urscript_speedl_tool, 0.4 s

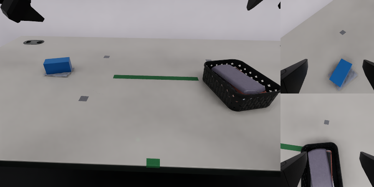R 306 68 459, -3 81 58, 99 -4 10, 80. L -301 102 518, 40 64 66, 72 22 -65, 80. Camera 302, 0 59 81, 100 -1 0

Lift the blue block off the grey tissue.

speedl(in_tool([-0.057, -0.031, 0.066, 0.05, -0.69, -0.09]), a=5) # right
rq_move(0) # right
speedl(in_tool([-0.055, 0.014, 0.086, -0.47, -0.40, 0.33]), a=5) # left
rq_move(0) # left
